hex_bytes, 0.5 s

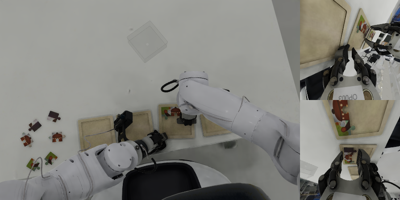R 111 1372 304, 0 100 1, 2 1 -100, 43. L 40 1375 228, 59 70 40, 58 -71 40, 6. Camera 1392, 0 97 24, 100 0 0

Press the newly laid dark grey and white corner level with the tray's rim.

7F68D97BA8068037FBA0D800800800800800800EE6
